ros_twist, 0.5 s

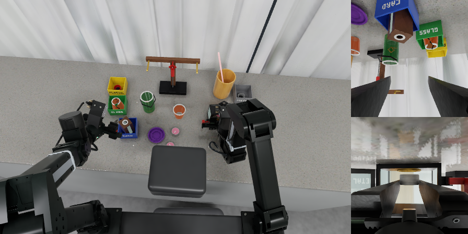R 444 -173 34, 90 2 -44, -2 100 1, 33. L 337 264 183, 74 -23 -63, 30 95 0, 55. Camera -17 17 920, 45 1 -89, 2 -100 0

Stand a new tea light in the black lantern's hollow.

right_twist: {linear: {x: 0.000, y: 0.001, z: -0.017}, angular: {x: 0.00, y: 0.00, z: 0.00}}
right_gripper: {position: 0.027}
left_twist: {linear: {x: 0.000, y: 0.000, z: 0.000}, angular: {x: 0.00, y: 0.00, z: 0.00}}
left_gripper: {position: 0.056}
